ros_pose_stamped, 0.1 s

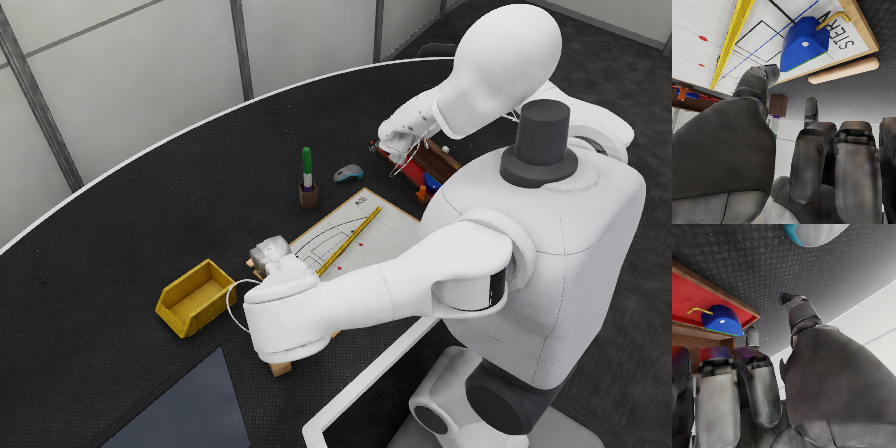R 594 -323 74, 39 3 -92, -6 100 1, 43, tips -56 -70 198, -52 -122 198, -28 -79 95, -8 -80 88, 11 -87 81. L 472 192 75, 27 -35 -90, 96 8 26, 44, tips -52 73 192, -52 128 193, -26 85 90, -5 87 85, 13 92 75. Camera -201 729 1111, 47 -50 -73, -73 -68 0
right_pose: {position: {x: 0.5935, y: -0.3227, z: 0.0741}, orientation: {x: -0.030, y: 0.979, z: 0.010, w: 0.201}}
right_gripper: {position: 0.0429}
right_thumb: {thumb_x: -0.0557, thumb_y: -0.0701, thumb_z: 0.1978}
right_index: {index_x: -0.0518, index_y: -0.1222, index_z: 0.1977}
right_middle: {middle_x: -0.0281, middle_y: -0.0788, middle_z: 0.0945}
right_ring: {ring_x: -0.0075, ring_y: -0.0803, ring_z: 0.0883}
right_little: {little_x: 0.0113, little_y: -0.0865, little_z: 0.0808}
left_pose: {position: {x: 0.4719, y: 0.1924, z: 0.0748}, orientation: {x: 0.677, y: 0.700, z: -0.032, w: 0.224}}
left_gripper: {position: 0.0443}
left_thumb: {thumb_x: -0.0520, thumb_y: 0.0730, thumb_z: 0.1921}
left_index: {index_x: -0.0518, index_y: 0.1276, index_z: 0.1930}
left_middle: {middle_x: -0.0265, middle_y: 0.0847, middle_z: 0.0904}
left_ring: {ring_x: -0.0050, ring_y: 0.0872, ring_z: 0.0847}
left_little: {little_x: 0.0126, little_y: 0.0924, little_z: 0.0751}

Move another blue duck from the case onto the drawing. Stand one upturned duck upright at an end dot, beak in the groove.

right_pose: {position: {x: 0.6033, y: -0.3645, z: 0.0739}, orientation: {x: 0.047, y: 0.974, z: -0.009, w: 0.219}}
right_gripper: {position: 0.0459}
right_thumb: {thumb_x: -0.0555, thumb_y: -0.0704, thumb_z: 0.1977}
right_index: {index_x: -0.0517, index_y: -0.1219, index_z: 0.1977}
left_pose: {position: {x: 0.4719, y: 0.1924, z: 0.0748}, orientation: {x: 0.677, y: 0.701, z: -0.032, w: 0.224}}
left_gripper: {position: 0.0471}
left_thumb: {thumb_x: -0.0520, thumb_y: 0.0731, thumb_z: 0.1920}
left_index: {index_x: -0.0515, index_y: 0.1267, index_z: 0.1929}
